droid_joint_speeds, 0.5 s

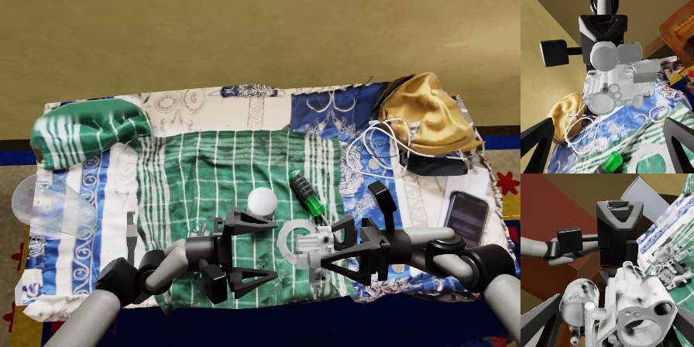R joints -24 66 -40 -95 75 22 -76, 395 -152 191, 0 100 0, 64 0 -77, 73. L joints -14 31 -39 -88 -1 -49 -40, 401 -69 174, 0 -100 0, -77 0 -64, 89. Camera 270 -8 881, 35 -7 -93, -6 -100 5

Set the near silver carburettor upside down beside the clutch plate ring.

[0.00, 0.00, 0.00, 0.00, 0.00, -0.01, 0.00, 0.38, 0.00, 0.01, 0.00, -0.01, 0.00, 0.01, 0.00, 0.00]
